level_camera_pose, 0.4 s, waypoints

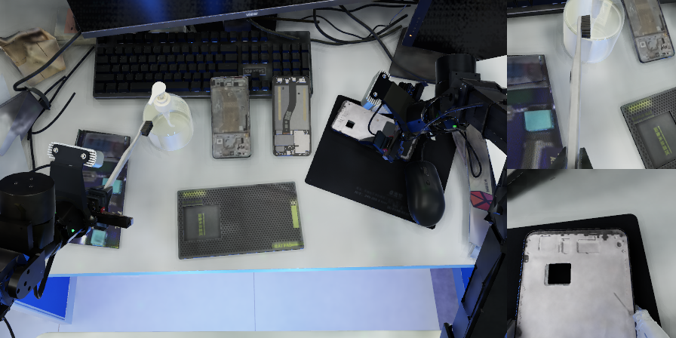R 240 846 453, -57 78 26, 45 4 89, 74. L -223 734 276, 28 68 68, 96 -14 -26, 7. Camera 866, 1 92 39, 100 -1 0
R560711363443578526545504589074 L444684319528568568596486474007

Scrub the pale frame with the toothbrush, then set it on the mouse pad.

R559710364440575527545503590033 L446679321533562571594483471000
